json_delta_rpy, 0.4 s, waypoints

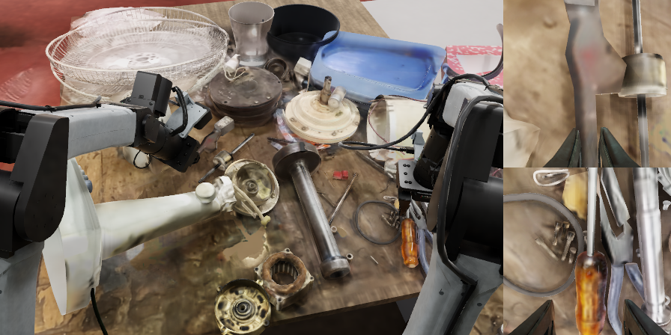R 339 -365 68, -3 1 -100, -22 -97 -1, 45. L 509 44 48, 45 -38 -81, -63 -78 1, 14. Camera -99 -53 681, 67 -3 -74, -4 -100 0

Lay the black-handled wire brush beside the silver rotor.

{"right": {"position": {"x": 0.3, "y": -1.1, "z": -8.6}, "rotation": {"roll": -0.2, "pitch": -0.4, "yaw": 0.0}, "grip": 0.47}, "left": {"position": {"x": 0.7, "y": 1.8, "z": -8.7}, "rotation": {"roll": 0.6, "pitch": 0.1, "yaw": 0.3}, "grip": 0.00}}
